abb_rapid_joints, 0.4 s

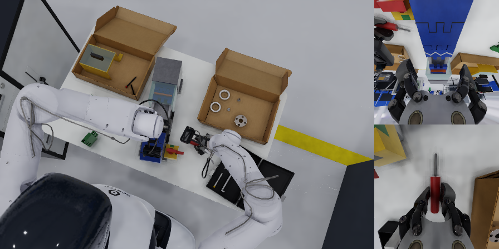R joints -11 -53 -31 -76 -30 -32 15, 430 -146 18, 4 47 -88, 100 -9 0, 24. L joints -18 -81 36 -96 80 -57 -10, 420 32 156, 25 5 -97, -19 98 0, 108. Camera 174 -186 1321, 24 9 -97, 36 -93 1
T_ROB_R: MoveAbsJ [-11.1,-53.5,-31.5,-76.1,-30.3,-32.2,14.9], vmax, fine, tool0;
T_ROB_R: g_MoveTo 23.9;
T_ROB_L: MoveAbsJ [-17.7,-81.1,36.0,-95.8,80.1,-56.8,-9.9], vmax, fine, tool0;
T_ROB_L: g_MoveTo 108.3;

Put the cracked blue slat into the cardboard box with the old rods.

T_ROB_R: g_MoveTo 8.5;
T_ROB_L: MoveAbsJ [-14.6,-82.3,39.0,-91.0,85.5,-54.1,-6.0], vmax, fine, tool0;
T_ROB_L: g_MoveTo 109.0;
